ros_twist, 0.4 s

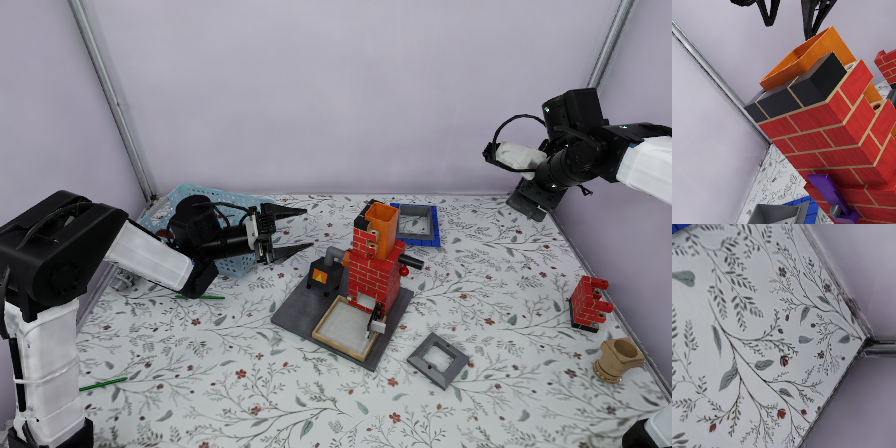R 434 -337 255, 70 -6 -72, 58 -53 61, 91. L 366 89 208, 19 -98 7, -76 -20 -62, 61. Camera -184 17 678, 77 1 -64, 1 -100 -1

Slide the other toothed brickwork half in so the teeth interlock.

right_twist: {linear: {x: -0.038, y: -0.069, z: -0.104}, angular: {x: -0.33, y: 0.56, z: -0.06}}
right_gripper: {position: 0.092}
left_twist: {linear: {x: 0.000, y: 0.000, z: 0.000}, angular: {x: 0.00, y: 0.00, z: 0.00}}
left_gripper: {position: 0.062}
